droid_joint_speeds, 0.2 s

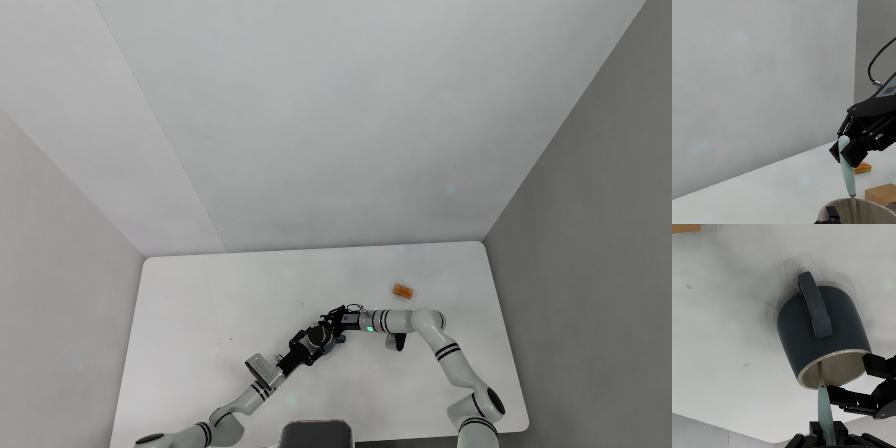R joints 34 106 78 63 87 -59 -64, 385 12 140, 16 80 -58, -93 32 18, 12. L joints -12 -106 -22 -58 -44 -44 189, 344 37 96, 73 -66 -20, -67 -74 1, 54. Camera 52 -28 1303, 49 1 -87, 1 -100 0

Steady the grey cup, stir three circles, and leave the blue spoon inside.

[0.41, 0.01, -0.01, -0.42, -0.04, -0.06, 0.58, 1.00, 0.00, 0.00, 0.00, 0.00, 0.00, 0.00, 0.00, 0.11]
